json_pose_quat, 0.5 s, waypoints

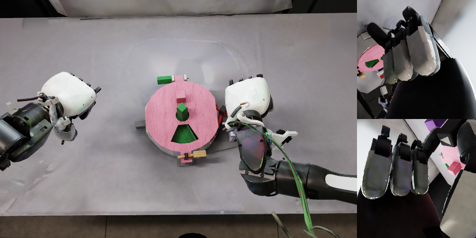R 419 -135 119, 18 16 -97, -98 6 -17, 20, tips 33 92 72, 37 49 76, 25 72 2, 41 69 -11, 56 66 -23. L 385 256 153, -25 -26 -93, 91 -38 -14, 27, tips 29 -100 74, 32 -51 80, 11 -76 7, 25 -76 -5, 41 -76 -18. Camera 149 -4 856, 33 4 -94, 1 -100 -3
{"right": {"position": [0.419, -0.135, 0.119], "rotation": [0.122, -0.685, 0.718, -0.004], "gripper": 0.020, "thumb": [0.033, 0.092, 0.072], "index": [0.037, 0.049, 0.076], "middle": [0.025, 0.072, 0.002], "ring": [0.041, 0.069, -0.011], "little": [0.056, 0.066, -0.023]}, "left": {"position": [0.385, 0.256, 0.153], "rotation": [0.037, 0.812, 0.554, -0.181], "gripper": 0.027, "thumb": [0.029, -0.100, 0.074], "index": [0.032, -0.051, 0.080], "middle": [0.011, -0.076, 0.007], "ring": [0.025, -0.076, -0.005], "little": [0.041, -0.076, -0.018]}}

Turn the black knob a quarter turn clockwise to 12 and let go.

{"right": {"position": [0.419, -0.137, 0.119], "rotation": [0.124, -0.683, 0.720, -0.002], "gripper": 0.041, "thumb": [0.032, 0.098, 0.073], "index": [0.037, 0.045, 0.078]}, "left": {"rotation": [0.037, 0.813, 0.553, -0.179], "gripper": 0.034, "thumb": [0.029, -0.100, 0.073], "index": [0.031, -0.052, 0.079]}}
